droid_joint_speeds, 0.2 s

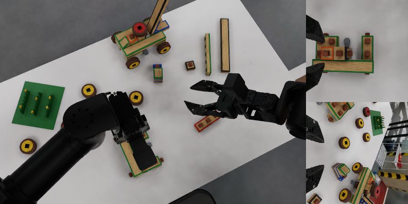R joints -20 -82 51 -117 -64 6 2, 450 -244 124, 63 52 -57, 64 -77 0, 47. L joints -76 17 -89 -84 -20 -22 -83, 415 -32 110, 1 -1 -100, 0 100 -1, 44. Camera 221 -8 1004, 28 -13 -95, -43 -90 0

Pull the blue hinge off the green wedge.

[0.00, 0.03, 0.00, -0.01, -0.01, 0.01, -0.04, 0.50, 0.01, 0.03, 0.01, -0.01, 0.00, 0.01, 0.01, 0.52]
